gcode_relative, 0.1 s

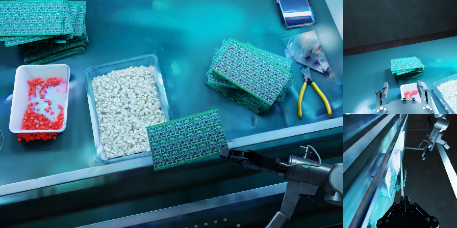R 350 -149 163, 48 86 -17, 2 18 98, 2. L 572 346 286, 94 -24 -24, -25 -97 -3, 70. Camera 162 5 982, 34 -7 -94, -19 -98 0

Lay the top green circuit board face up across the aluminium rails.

T1 G91 G1 X-6.2 Y9.3 Z-5.0 A-0.3 B-0.6 C3.6 S0.0
